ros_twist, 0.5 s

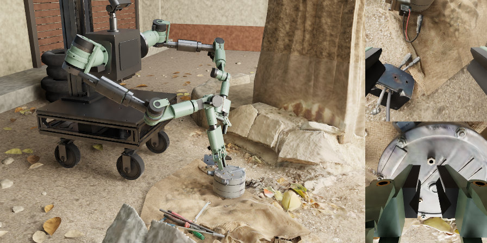R 570 -97 145, 27 -6 -96, 17 99 -1, 16. L 481 139 224, 3 -63 -78, -68 -58 45, 75. Camera 941 -1674 962, -32 88 -34, 94 34 0

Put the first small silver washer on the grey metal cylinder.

right_twist: {linear: {x: -0.007, y: -0.021, z: 0.132}, angular: {x: 0.24, y: 0.35, z: 0.13}}
right_gripper: {position: 0.068}
left_twist: {linear: {x: 0.000, y: 0.000, z: 0.000}, angular: {x: 0.00, y: 0.00, z: 0.00}}
left_gripper: {position: 0.075}
